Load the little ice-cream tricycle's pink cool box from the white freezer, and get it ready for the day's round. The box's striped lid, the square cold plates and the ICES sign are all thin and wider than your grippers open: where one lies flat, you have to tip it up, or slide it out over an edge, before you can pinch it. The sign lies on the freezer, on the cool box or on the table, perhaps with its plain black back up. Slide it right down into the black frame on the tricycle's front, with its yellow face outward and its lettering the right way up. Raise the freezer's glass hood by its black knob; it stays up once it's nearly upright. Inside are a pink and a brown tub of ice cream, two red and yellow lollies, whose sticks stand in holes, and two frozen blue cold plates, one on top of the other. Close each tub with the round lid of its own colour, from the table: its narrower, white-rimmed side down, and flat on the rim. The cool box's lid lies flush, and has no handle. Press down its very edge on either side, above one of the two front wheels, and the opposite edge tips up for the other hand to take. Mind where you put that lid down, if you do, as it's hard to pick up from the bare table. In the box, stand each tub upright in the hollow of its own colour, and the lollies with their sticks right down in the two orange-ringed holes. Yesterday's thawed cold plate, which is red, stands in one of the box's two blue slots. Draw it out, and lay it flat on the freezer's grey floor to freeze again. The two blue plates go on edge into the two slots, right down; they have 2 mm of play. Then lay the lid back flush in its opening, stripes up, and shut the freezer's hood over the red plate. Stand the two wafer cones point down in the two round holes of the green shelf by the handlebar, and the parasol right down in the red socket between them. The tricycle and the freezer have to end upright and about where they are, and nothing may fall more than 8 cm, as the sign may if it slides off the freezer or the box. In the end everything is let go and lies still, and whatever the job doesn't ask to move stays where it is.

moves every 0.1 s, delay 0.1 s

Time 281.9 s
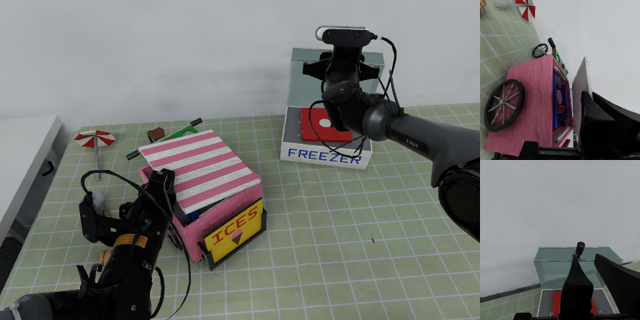C549 R549594402520517597598496480036 L465607331509522597532407519005

L497511503493500498496
L496512503493500498496
L496511503494500499496
L497510502496501500496
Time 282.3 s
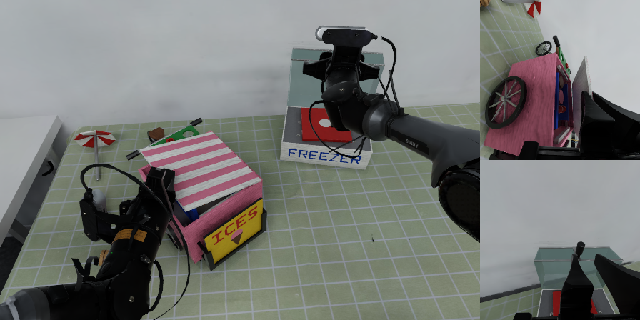C549 R549594402520517597598496480036 L465609332510526596528407523005

L497510502497501501496
L497510502497500502496
L497510501497500502496
L497509500497500502496
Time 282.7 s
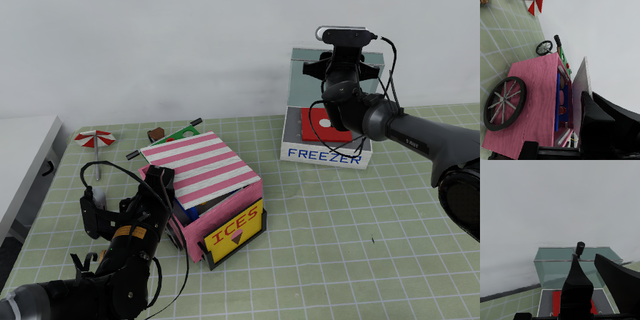C549 R549594402520517597598496480036 L465609333510527596527407523005

L497509500497500502496
L498509500497500502496
L498509500497500502496
L498508499497500502496
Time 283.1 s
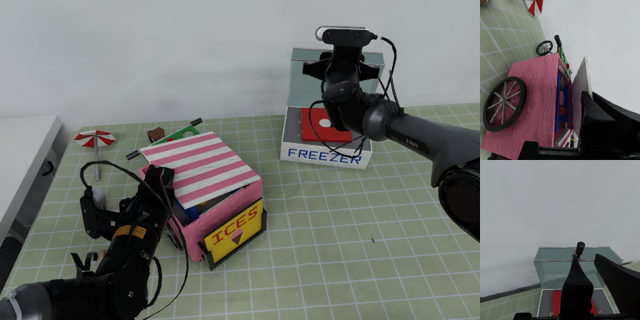C549 R549594402520517597598496480036 L465609333510527596526406524005

L498507499498500503496
L499507499498501503496
L499506499498501503496
L499506499498500503496
L499506499498500503496
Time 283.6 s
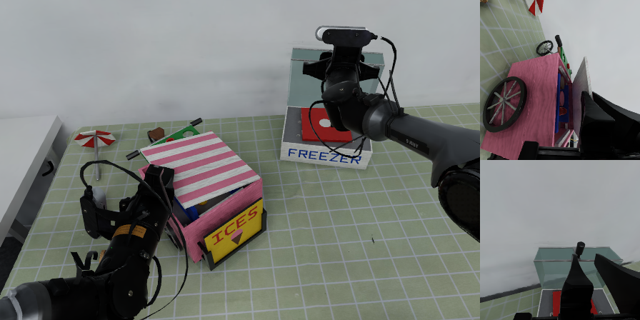C549 R549594402520517597598496480036 L465609333510527596526406524005

L499506499498500502496
L499505498
L499505499
L500505499
L500505499
L500504499
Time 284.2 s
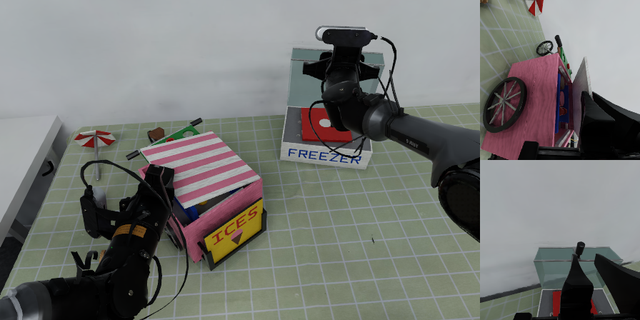C549 R549594402520517597598496480036 L465609333510527596527407524005

L499501498500501503496
L499498497500500503496
L498495497501500504496
L498492496502500505496
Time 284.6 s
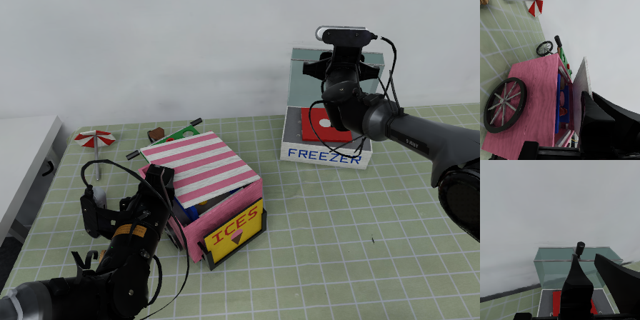C549 R549594402520517597598496480036 L465609333509527596528407524005

L498491496503501504496
L498489496503500504496
L497488496506500505496
L495487496509500506496
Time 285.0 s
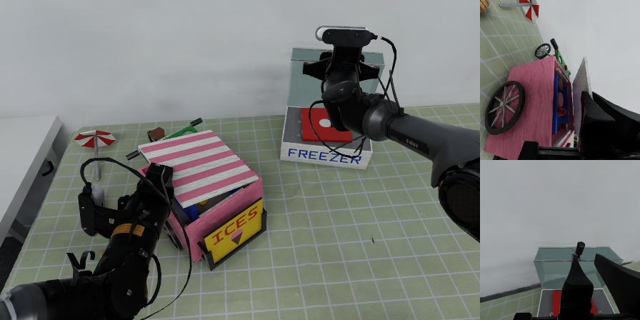C549 R549594402520517597598496480036 L464607333509526596532408522005

L495492497508500504496
L496498498506500502496
L500492500506500497496
L500495500505500497496
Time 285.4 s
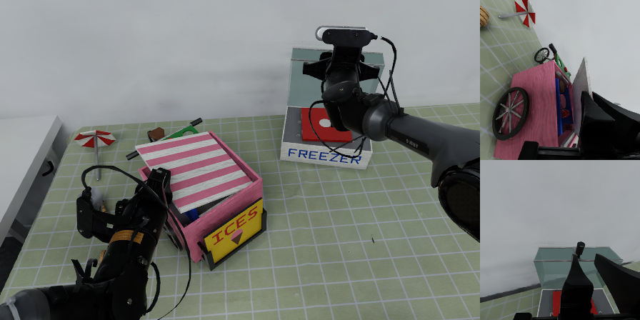C549 R549594402520517597598496480036 L463608332508524597538410519005

L500498500504500497496
L499497500503500497496
L499496500503500497496
L499496499502500498496
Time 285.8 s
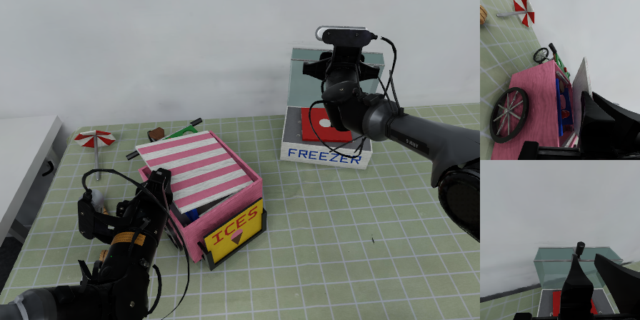C549 R549594402520517597598496480036 L463609332508522597538409517005

L499496499502500498496
L499496499502500498496
L500496499502500498496
L499496499
L500496500
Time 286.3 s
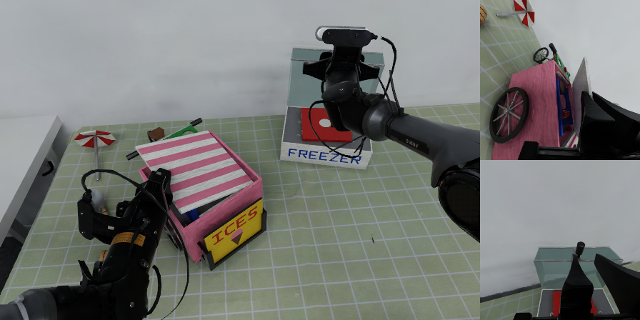C549 R549594402520517597598496480036 L463609332508521597537409517005

L500496500
L500497500
L500497500
L500497500
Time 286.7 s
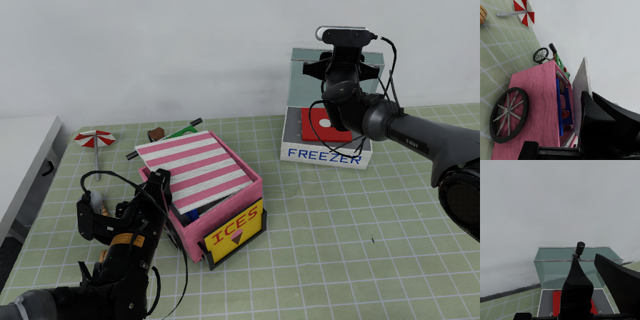C549 R549594402520517597598496480036 L463609332508521597537409517005

L500497500
L500497500
L500497500
L501497500
L500497500
L500498500
L500498501
L500498501
L500498501
L501498501
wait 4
L501499499
L502500497500499499496
L502500496499498498496
L502500496499498498496
L502503498496499496496
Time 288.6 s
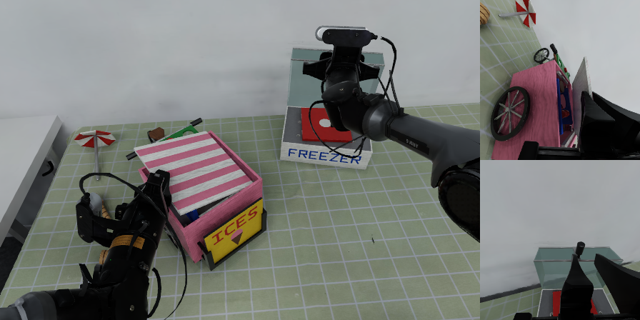C549 R549594402520517597598496480036 L463609331506522597535408518005

L503504500494500495496
L503505502494501495496
L503505503495501495496
L503504503495501495496
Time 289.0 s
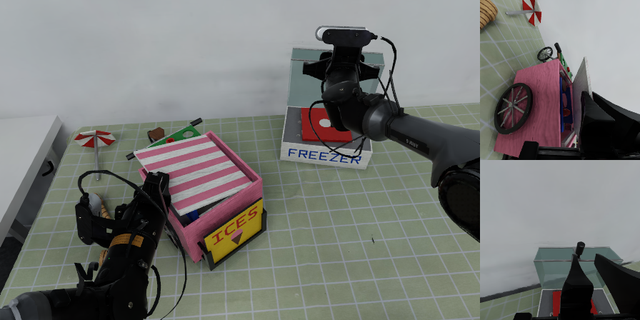C549 R549594402520517597598496480036 L462610331506526596532408522005

L504504503495502495496
L504504504497502496496
L505503505498501498496
L505502504
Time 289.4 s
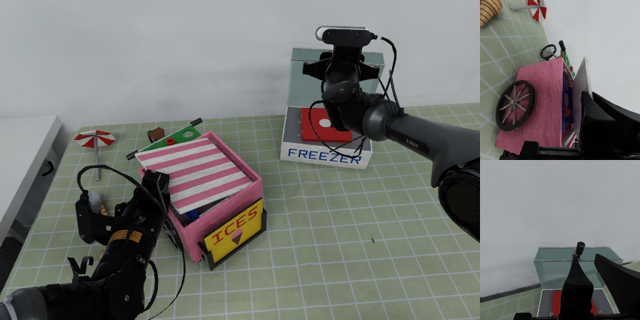C549 R549594402520517597598496480036 L462611332508529595530408526005

L505502504
L503501503
L503501502
L503501502
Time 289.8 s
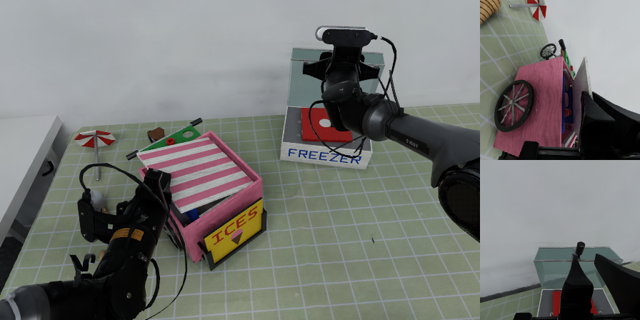C549 R549594402520517597598496480036 L463611332508530595530408526005

L503501502
L503501502
L502501501
hold
hold
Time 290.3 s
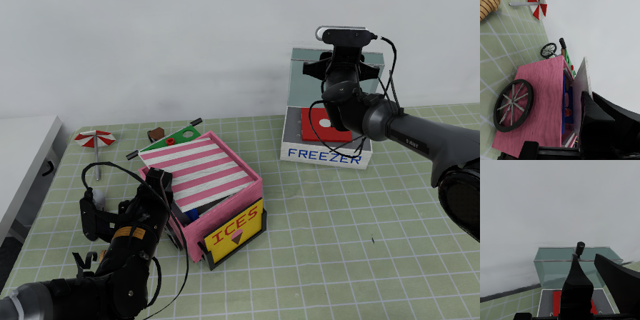C549 R549594402520517597598496480036 L463612333508530595529408526005

hold
L501500501
L502500501
L502500501500500499514
L501500501500500499506
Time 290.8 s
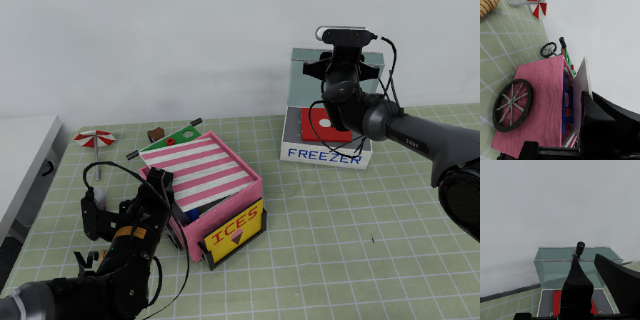C549 R549594402520517597598496480036 L464612333508530595529408527006

hold
hold
L500498500
L500498500
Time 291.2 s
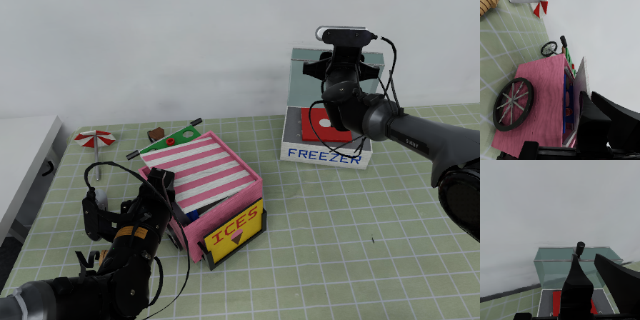C549 R549594402520517597598496480036 L464612333509531595529408527011

L500498500
L500501501497500504524
L500504501493500509524
L500507501490500513513
L500508500489500514500
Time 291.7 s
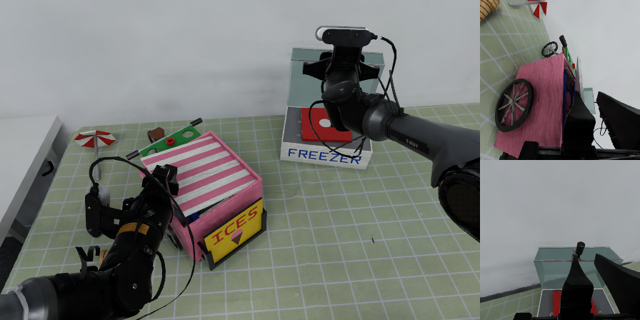C549 R549594402520517597598496480036 L464613333507535594534411530033

L500508499489500514500
L500508499488500514500
L497506495492501510500
L492504491495501505500
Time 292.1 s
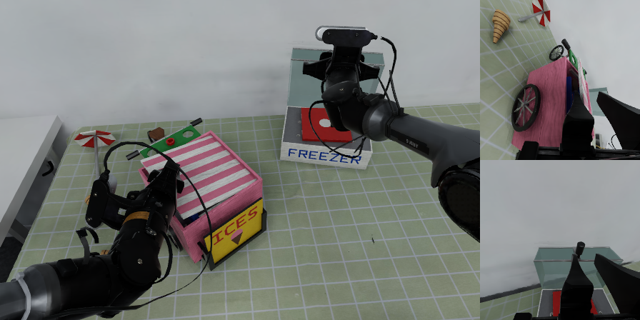C549 R549594402520517597598496480036 L463615333500545589547421540034

L490502488
L489502488
L490503489
L493503492
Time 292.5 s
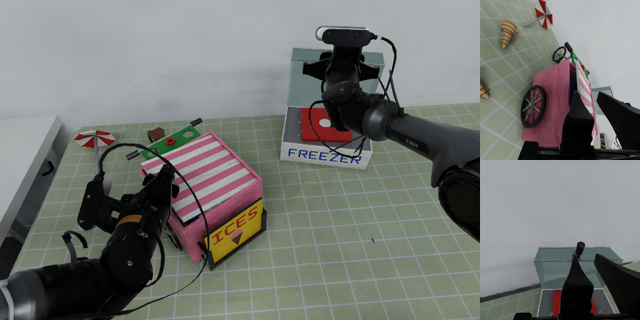C549 R549594402520517597598496480036 L461615331500547588549423541034

L493502493
L492502493
L491503492
L491504491
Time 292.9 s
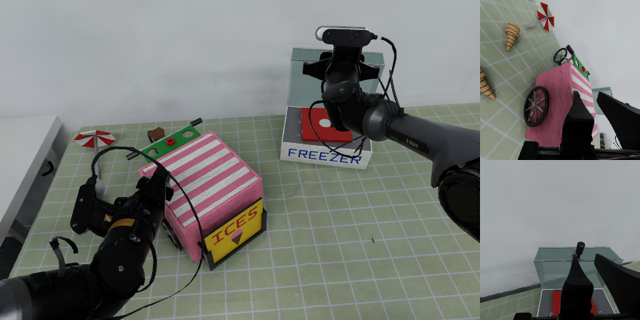C549 R549594402520517597598496480036 L459614329500547588548423541034

L494504493
L497503495
L498503497
L498503497
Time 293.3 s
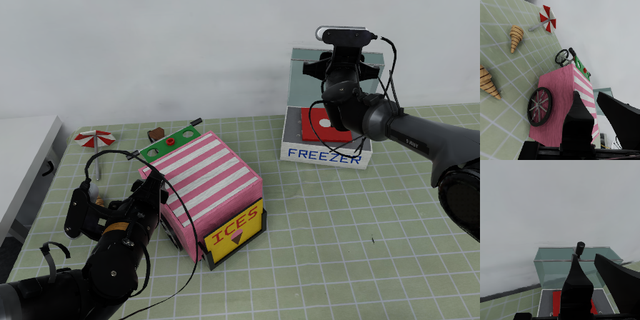C549 R549594402520517597598496480036 L457615328499547588548423542034

L499503497
L499503496
L499502497
L500501498
hold
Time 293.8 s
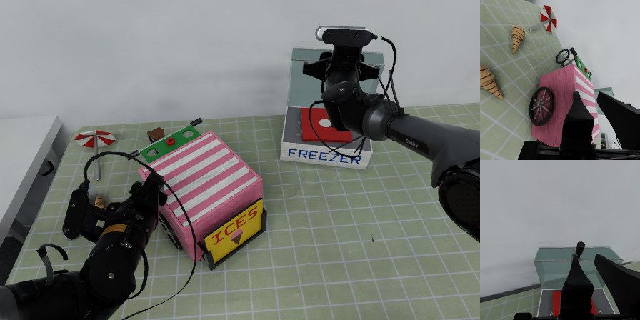C549 R549594402520517597598496480036 L457615328500548588549423542034

hold
hold
R503501507
R505501514
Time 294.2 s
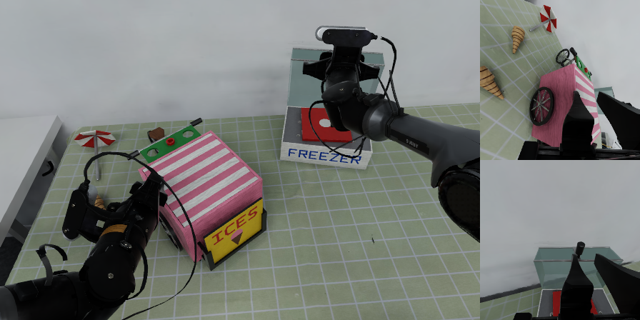C549 R549594402520516597598497480036 L457615328500548588549424542034

R503502512
R505504513
R506504513
R505504513500500499500
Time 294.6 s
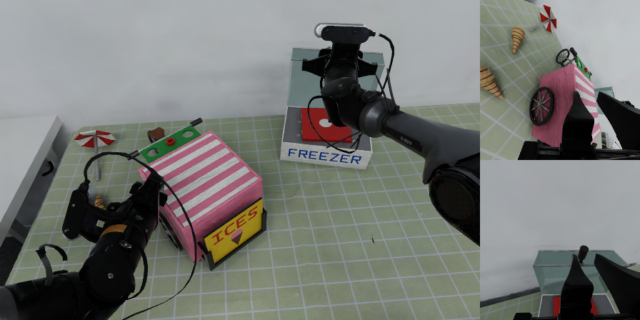C549 R550594406520516597598497480036 L457615328500548588549424542034

R504503509
R504503508
R504502509
R505502510
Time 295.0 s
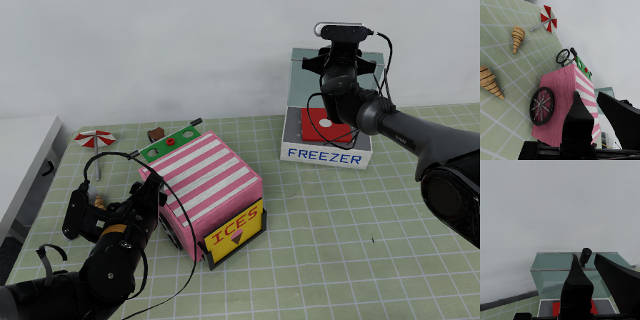C549 R550595409521515597598496480036 L457615328500548588549424542034

R505502511
R504503509
R503503506
R503502503
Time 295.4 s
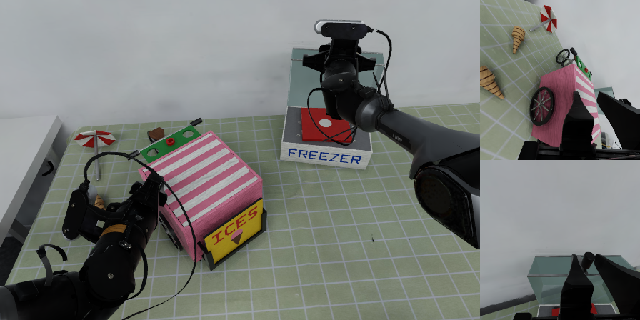C549 R551595411521515597598496480036 L457615328499548588549424542034

R503501502499499500495
R503501502499500500495
R502501502499500500492
R501500501500500500492
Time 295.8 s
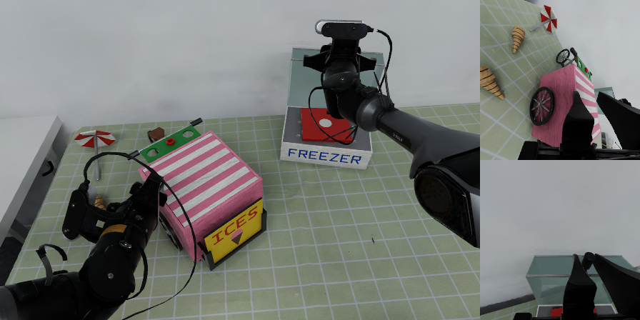C549 R551595412520516597598496480030 L457615328499548588549424542034

R500500500500500500492
R500501500500500500492
R500501500500500500492
R500501500500500500492
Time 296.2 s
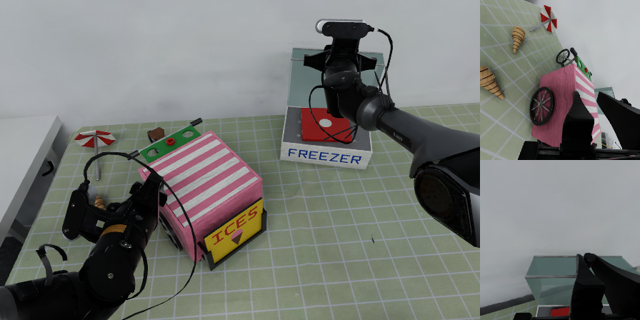C549 R552595412521516597598496480018 L457615328499548588549424542034

R500501500500500500493
R500501500500500500495
R500500500500500500495
R500500500500500500506
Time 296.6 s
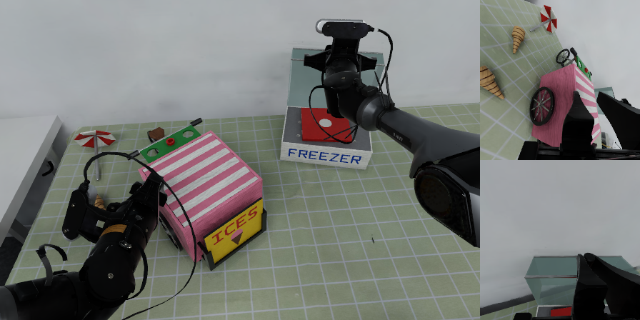C549 R552595412521516597598496480016 L457615328499548588549424542034

hold
hold
hold
R498500495 L496491500499501496500
R496500490 L493481499498503492500
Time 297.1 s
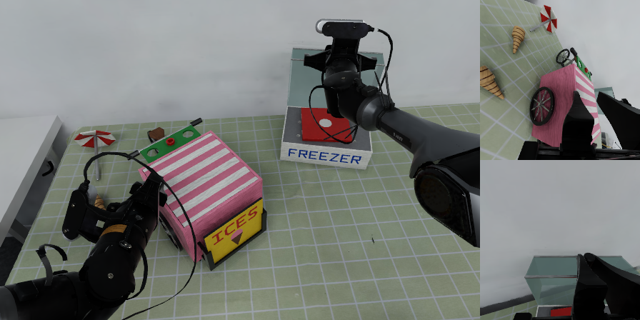C549 R552595412521516597598496480016 L456615327500548588549423542034

R494501483499499500500 L488488498494504486514
R495502478498500500500 L486498498491504483514
R495504474497501501500 L485511496488503481507
R494506471 L484519494485503482500
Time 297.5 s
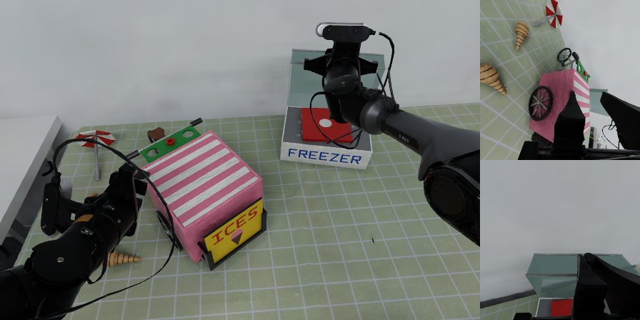C549 R551596407520517597598496481016 L452612327509553584538420547047

R494510468497501501500 L484525492482502484500
R494512466 L484527491480501485500
R493516465497501501500 L485526491480501487500
R493520464497501501500 L486525492479500487500
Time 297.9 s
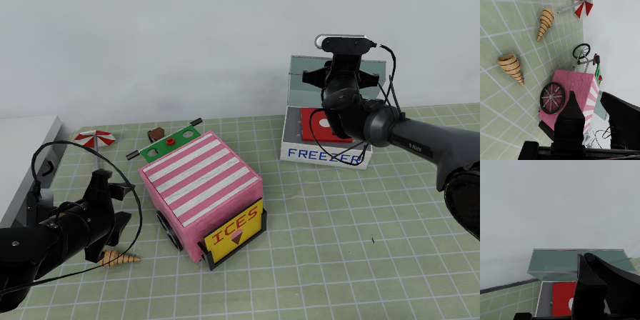C549 R549598397519520596598496481016 L445619323520567572523425563048

R493524464497501501500 L486523492478499488500
R493528465496501501500 L485523492478499489500
R494531467496501501500 L485522491477499490500
R494534469496500501500 L485522490477498491500
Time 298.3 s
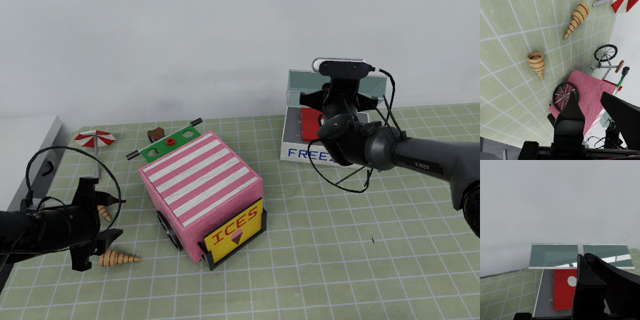C549 R546604386520523595598496481016 L440626320528579555514441579048

R494537472496500501500 L485521490477498491500
R495540475496500501500 L484521489476498491500
R495540479496500501500 L484520489476498492500
R495540483496500501500 L484520488476498492500
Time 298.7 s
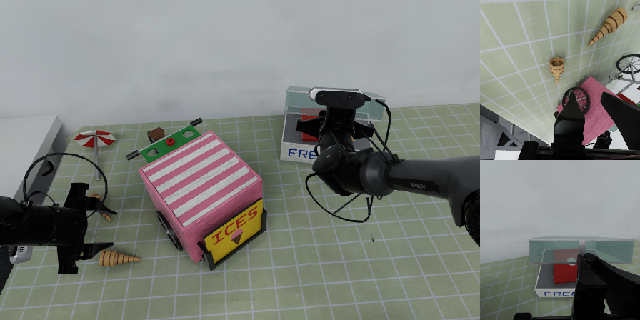C549 R544616376520527594598496481016 L434632316534589531507464593048

R496537487497500501500 L484521489476497493500
R497534491 L485521489477497493500
R498523495499500500500 L490515492483498495500
R499514499 L492513493485498496500
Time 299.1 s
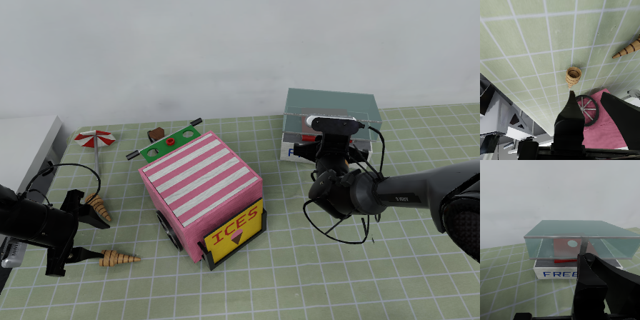C549 R543627372519532593598496481016 L430637313539591513503485599048

R499505501502500500500 L493512495487498496500
R499501502 L493512495488498497500
R500499502 L494511495489499497500
R500497502503500499500 L494509496491499498500
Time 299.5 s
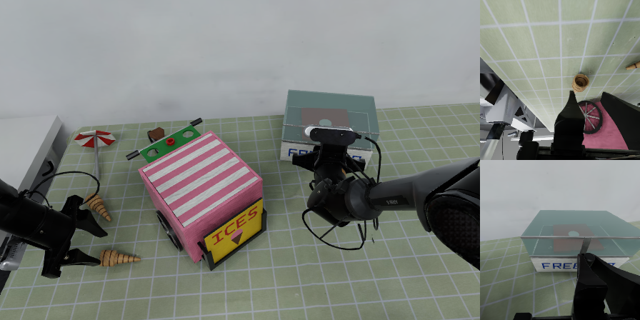C549 R543633371519535592598496481016 L427641311542591500501499600048

R500497502503500499500 L496506497493499498500
R500498502503500499500 L498503498496499499500
R500499502503500499500
R499499502
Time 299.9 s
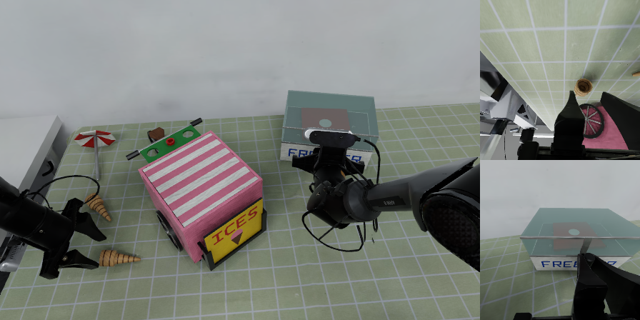C549 R543634371519535592598496481016 L426642311543590497501503600048

R499499502
R500499502
R499499502
R500499502
